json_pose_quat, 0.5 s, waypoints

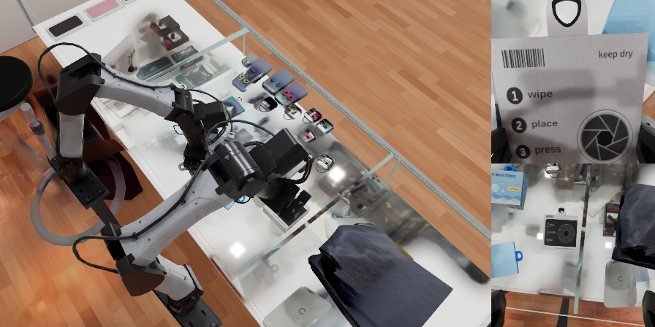R 279 -288 312, 47 1 -88, 3 -100 0, 98. L 309 21 33, 10 -16 -98, -83 -56 1, 89. Camera -52 -538 1099, 35 38 -86, 73 -68 0
{"right": {"position": [0.279, -0.288, 0.312], "rotation": [0.003, -0.969, -0.014, -0.245], "gripper": 0.098}, "left": {"position": [0.309, 0.021, 0.033], "rotation": [0.049, 0.879, -0.468, 0.082], "gripper": 0.089}}

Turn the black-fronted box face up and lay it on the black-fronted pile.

{"left": {"position": [0.314, 0.021, 0.059], "rotation": [0.040, 0.878, -0.462, 0.116], "gripper": 0.077}}
